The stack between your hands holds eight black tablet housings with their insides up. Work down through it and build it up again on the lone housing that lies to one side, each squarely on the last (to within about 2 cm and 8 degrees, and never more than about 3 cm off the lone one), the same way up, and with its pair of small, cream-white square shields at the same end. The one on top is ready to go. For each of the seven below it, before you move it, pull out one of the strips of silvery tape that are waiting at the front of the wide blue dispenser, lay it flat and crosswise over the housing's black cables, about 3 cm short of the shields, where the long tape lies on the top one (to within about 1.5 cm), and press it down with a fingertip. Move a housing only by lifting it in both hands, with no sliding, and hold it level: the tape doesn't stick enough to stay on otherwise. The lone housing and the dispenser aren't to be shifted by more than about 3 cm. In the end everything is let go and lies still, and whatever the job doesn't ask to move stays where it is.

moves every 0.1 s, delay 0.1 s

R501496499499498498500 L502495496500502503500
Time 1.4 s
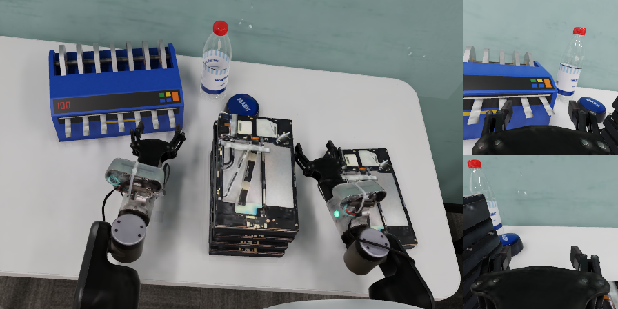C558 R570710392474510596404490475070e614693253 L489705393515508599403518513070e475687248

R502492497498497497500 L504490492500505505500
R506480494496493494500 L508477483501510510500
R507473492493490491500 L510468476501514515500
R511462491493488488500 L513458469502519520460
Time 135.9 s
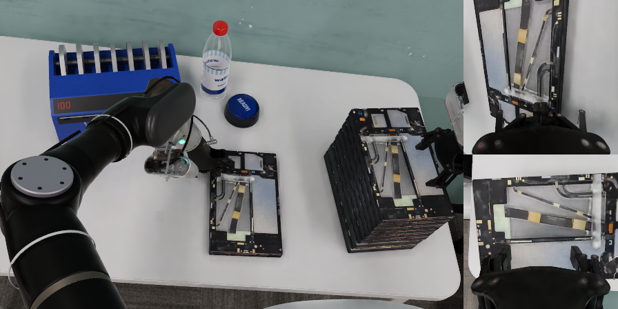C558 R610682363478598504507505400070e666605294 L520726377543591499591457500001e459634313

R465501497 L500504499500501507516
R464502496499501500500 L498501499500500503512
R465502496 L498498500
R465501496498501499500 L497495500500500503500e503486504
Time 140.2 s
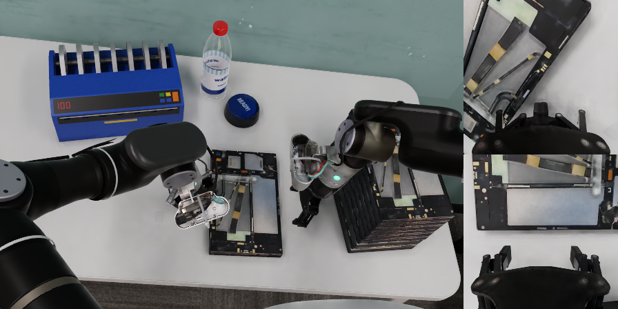C558 R560723358479598500499500400069e636619325 L512732363524596516579471554000e446626306

R499525498e495520502 L500502499
R499516499e498515500
R498510498
R499505500
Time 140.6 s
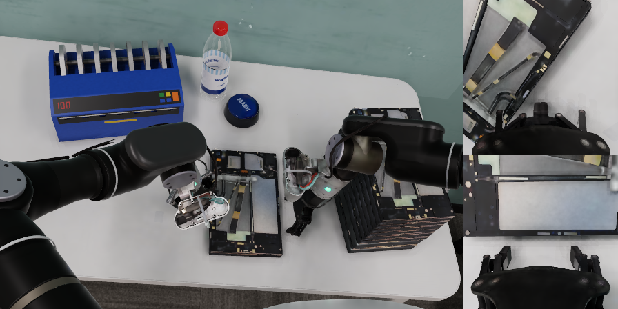C558 R560732358479598500499499400069e634626325 L512733363524596516579471554000e446627306

R499502500
hold
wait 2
R498500500 L502499500
R497500500 L503499500
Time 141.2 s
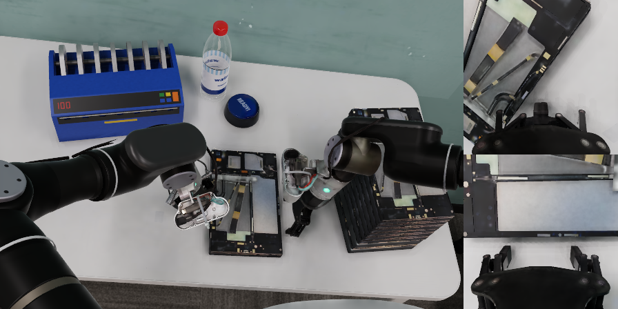C558 R559732358479598500499499400069e633627326 L512733363524596516579471554000e447627306

R495499500 L505499500
R494499500501501499500 L506499499
R492498500 L508498499
R490498498 L509498499
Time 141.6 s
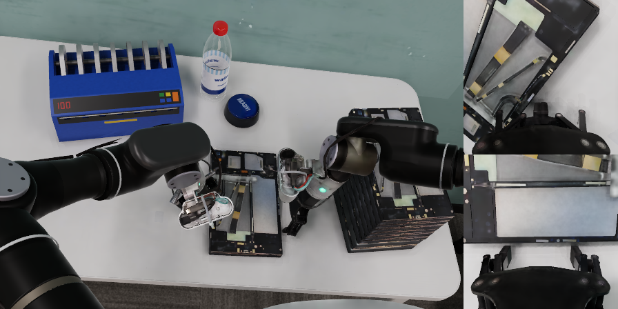C558 R558732358480598501499501400069e632627326 L514732363524596516579471554000e447627307

R491497499 L509496499
R491495500 L509495499
R490491500 L510491499
R491487501 L511486498
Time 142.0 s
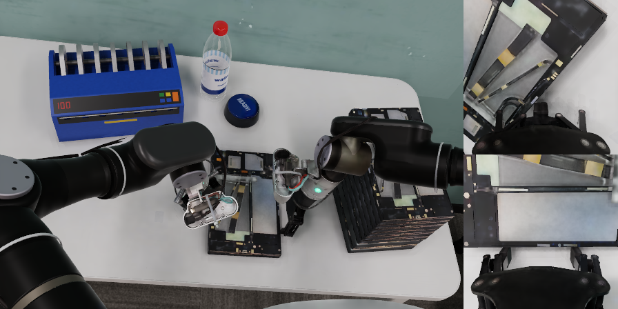C558 R556732357482598500498500400069e631627327 L515732363522596516579473555000e448627308

R492478502 L511478498
R492472502 L511473498
R492463502501499503500 L511464499
R493457502501499503500 L512458498
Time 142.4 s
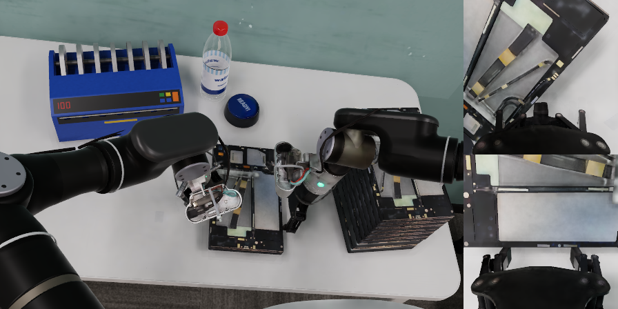C558 R556725357482598500498500400069e632623326 L515725363521596516579473556000e447623307

R493449503 L513450499501501498500
R494445502 L513446499501501498500
R494442503 L514443500502502497500e492485493
R494442503 L514443499501503497500e493486493
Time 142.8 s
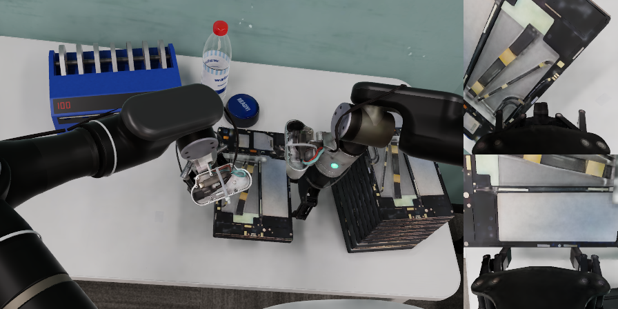C558 R557707357482598500498499400069e635613324 L515707363520597516578474557000e444616305

R497444503 L517446498501502496500
R500446503501498502500 L520447499502502496500
R509454503501498502500 L529455498502502496500
R518462504502498502500 L538462499503501495500
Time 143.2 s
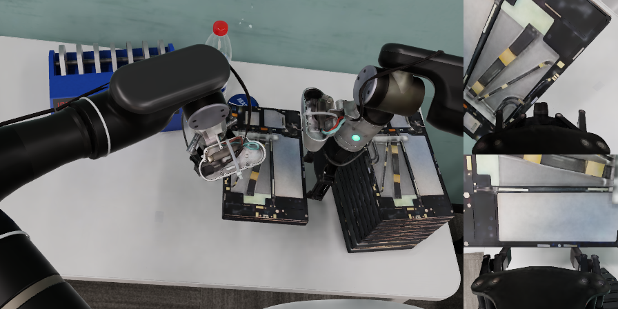C558 R560687358482598499498499400069e639602320 L518687364521596517577473557000e443610304

R530475503502497502500 L550474497504502494500
R537483503502496502500 L557482497505502493500
R543491501502496502500 L563489495505502493500
R545495501502497502500 L565493495505501493500
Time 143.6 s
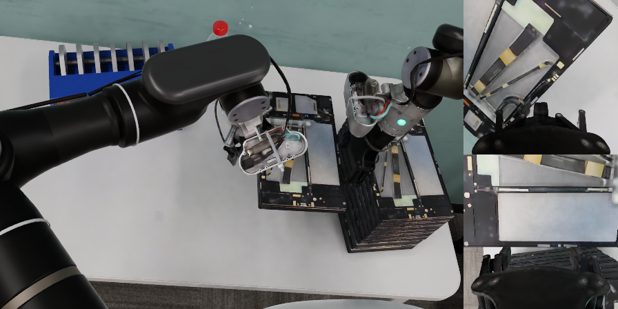C558 R578679361482598502501502400069e650597310 L536679366526594524574465557000e451608310

R546498500502497502500 L566496495506501493500
R545499501502497502500 L565496496506502493500
R545499501502497502500 L565497496506502493500
R545499501502497502500 L565496497506501492500
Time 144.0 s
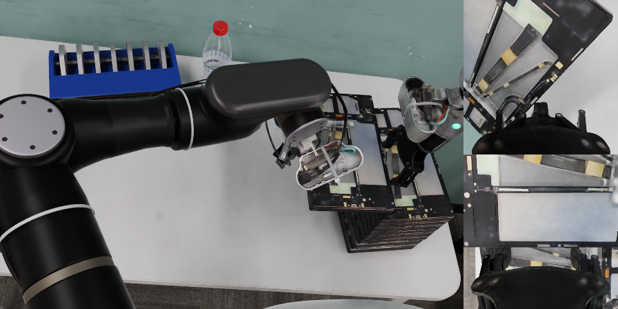C558 R598680362482598504504505400069e660599300 L556680366530590531571457556000e462609317

R543499501502497503500 L563496496506501493500
R541499501502497503500 L561496496506501493500
R533499500501497502500 L553495496505502494500
R526498500501497502500e510515486 L545495497505502494500
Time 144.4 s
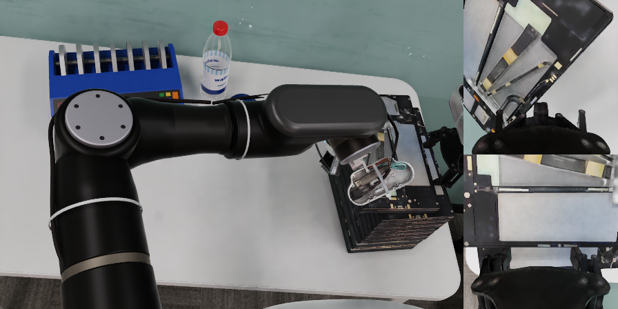C558 R618681364481598507507508401069e668604290 L576681367534586539567449554000e477612322

R515498500501498502500e507513490 L534494497504502495500
R505498499500499503500 L525494497502502497500
R497497499500498503500 L517494497501502497500
R493497498500498503500 L512494496501502497500e503505500
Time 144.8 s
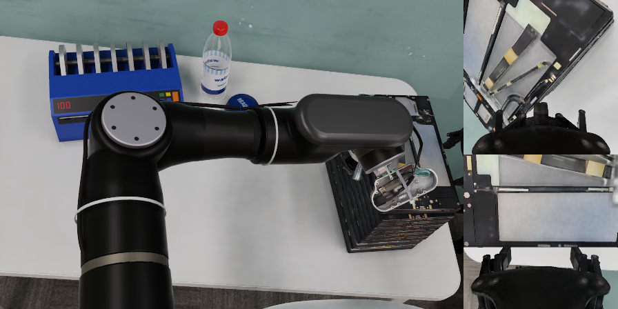C558 R627682365481598507507509401069e670608287 L585681368536583542565445552000e484614323

R491497498 L510494496501502497500
R491496498 L510493495501502497500
R490496498 L510493496501502498500
R490497498 L510493496501502498500
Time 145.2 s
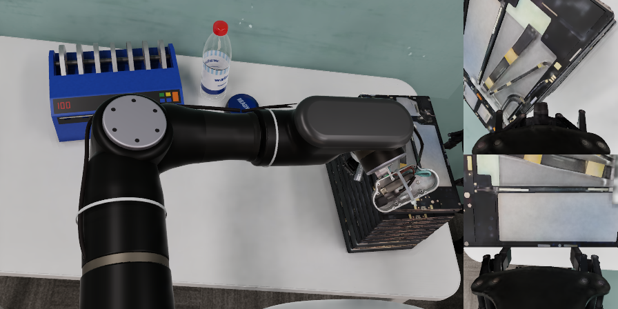C558 R628682365481598508507509401069e671608287 L586681368536583542565445553000e484615323

R491497498 L510493496501502498500
R491496498 L510493496501503498500
R490496498 L510493496501503498500
R490497498 L510493496501502498500
R491497498 L510493496501502497500
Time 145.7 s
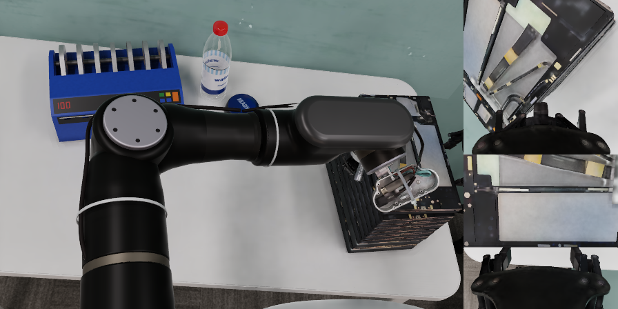C558 R628682365481598507507509401069e671608287 L586681368536583542565445553000e484615323

R491496498 L510493496501503497500
R490496498 L510493496501503498500
R490497498 L510493496501502498500
R491500498 L510496495501502498500
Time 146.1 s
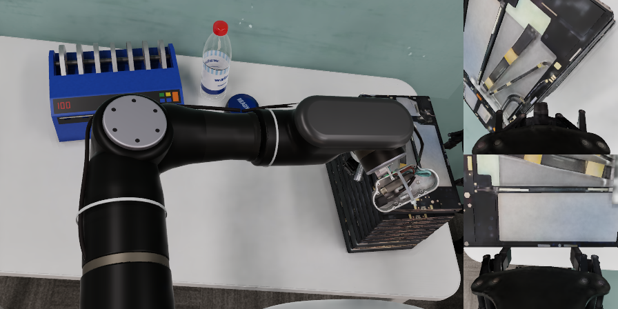C558 R628682365481598507507509401069e671608287 L586681368536583542565445553000e484615323

R492503498500497502500 L511500494501502497500
R492508497500497502500 L511505493501501497500
R492512496499497502500 L512508492
R492510496499497502500 L511506493501502498500
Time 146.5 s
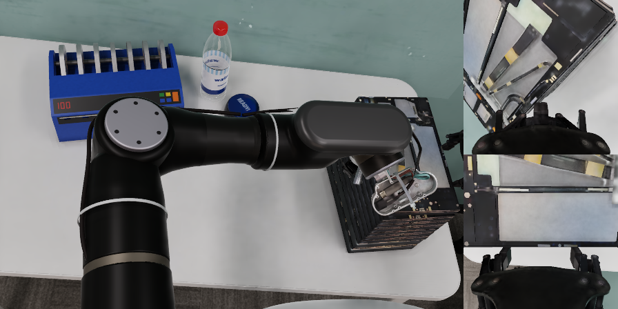C558 R628684365481598508509510401069e671609287 L586684368536583543564445554000e485616323

R493507497 L511503494501503498500
R495502498 L508500496501503498500
R498501497 L506501495501503498500
R502500497 L501502495501502498500
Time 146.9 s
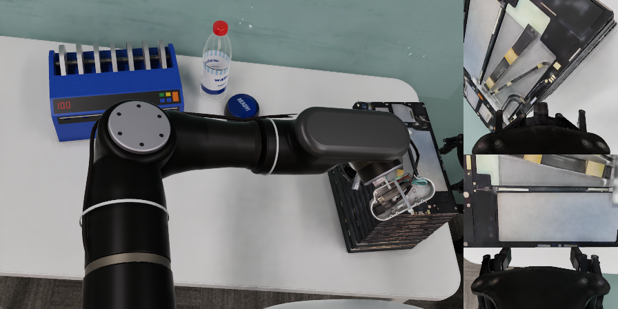C558 R628687365480598508510510401069e671609287 L586686367536583543564444553000e485618323

R507500498 L497503494
R508500499 L495502494
R508500500e502506497 L494502498
R504499499e502506497 L496501500e495506499
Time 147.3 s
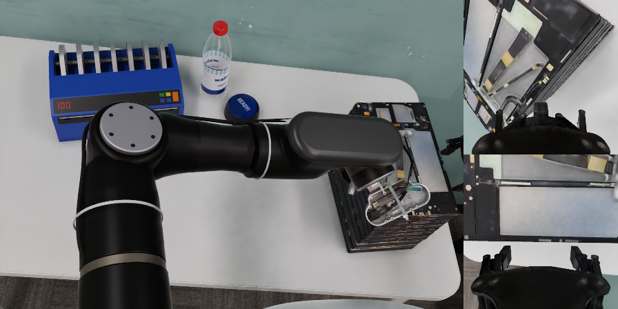C558 R630687365479598507511509401069e671610286 L586687366539582543564443552000e483618323

L498501500e497506499
hold
hold
hold
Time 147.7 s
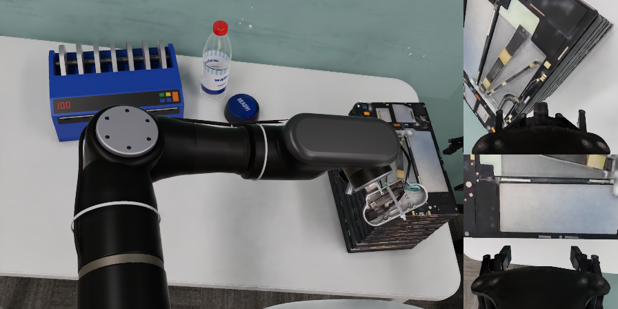C558 R631686365479597507511509401069e671611286 L585687366539582543564443551000e481620323

hold
R503499500 L495499499
R505498500 L491498499
R511494502 L481495499
R516491502 L473493499
R519490503 L462493499
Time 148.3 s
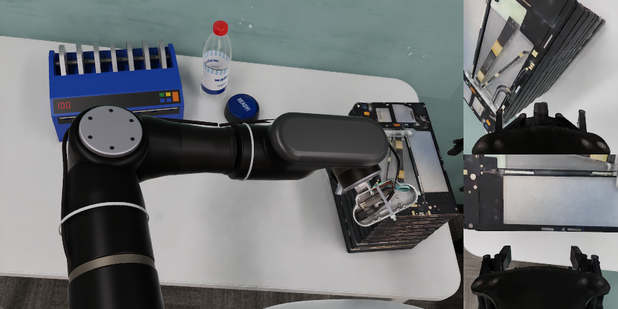C558 R634685365479598506512508401069e672612285 L579686365539582543564443552000e476619321

R519490503 L455494497
R514491503 L448496497
R509494503 L445498497
R505496502 L449499498
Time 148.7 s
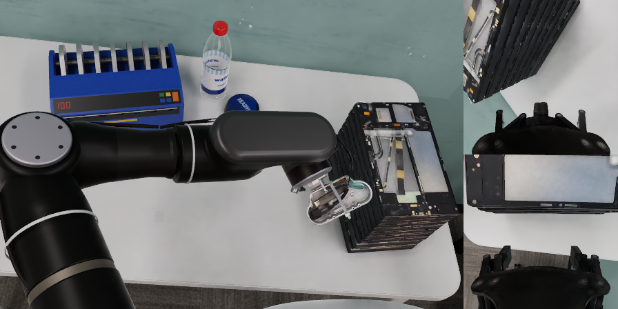C558 R640682365479598506511509401069e672612283 L560685363539582543564443552000e459617315

R502498501 L455499498e462502475
L470499498e474504481
L481501498
L492500498
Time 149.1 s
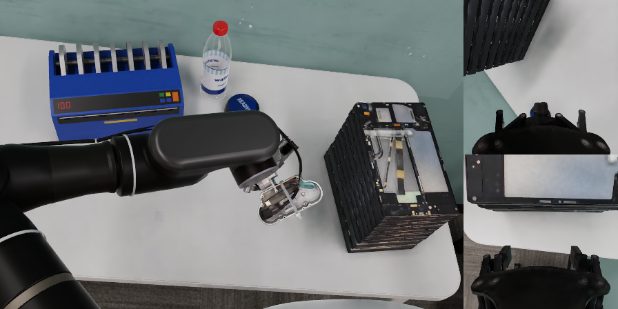C558 R641682366479598506511509401069e672612283 L544684362538582543564443551000e445617306

L497500500
hold
hold
hold
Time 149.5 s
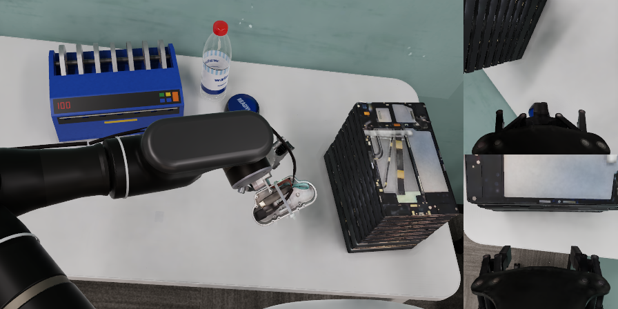C558 R641682366479597506511509401069e672612283 L542684362539582543564443551000e443617305

hold
hold
hold
hold
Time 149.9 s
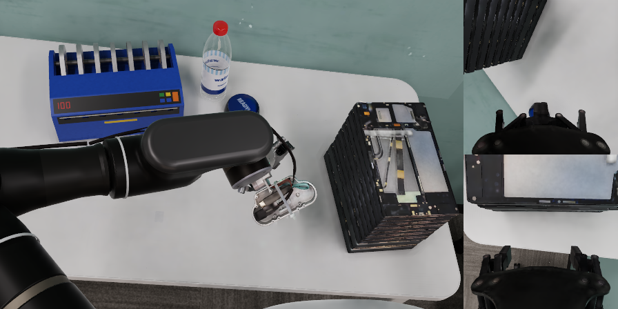C558 R641682366479597506511509401069e672612283 L542684362539582543564443551000e443617305

hold
hold
hold
hold
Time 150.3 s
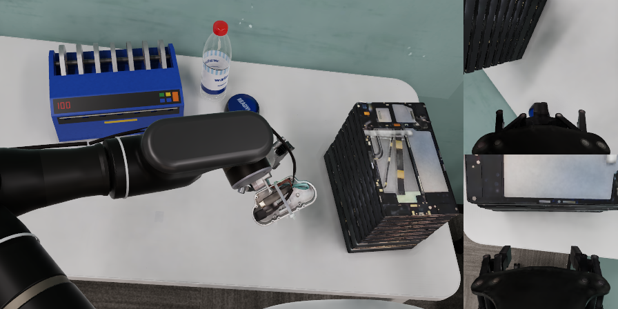C558 R641682366479597506511509401069e672612283 L542684362539582543564443551000e443617305

hold
hold
hold
hold
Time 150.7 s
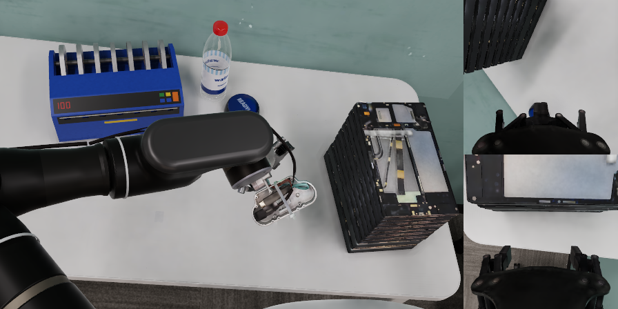C558 R641682366479597506511509401069e672612283 L542684362539582543564443551000e443617305

done
